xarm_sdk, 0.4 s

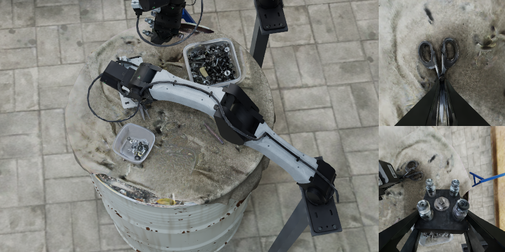R 335 -192 138, 24 0 -97, -26 -96 -7, 67. L 433 -50 28, 4 -37 -93, -99 -11 0, 13. Camera 409 686 1533, -6 -38 -92, -99 16 0
right.set_servo_cartesian([335.0, -191.9, 137.9, -176.0, -13.6, -15.8])
right.set_gripper_position(578)
left.set_servo_cartesian([432.7, -49.9, 27.7, -179.8, -22.0, -83.9])
left.set_gripper_position(110)

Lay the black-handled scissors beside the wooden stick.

right.set_servo_cartesian([356.3, -157.7, 130.5, -175.7, -13.5, -16.1])
right.set_gripper_position(231)
left.set_servo_cartesian([371.2, 23.4, 82.5, -177.2, -25.7, -73.9])
left.set_gripper_position(0)
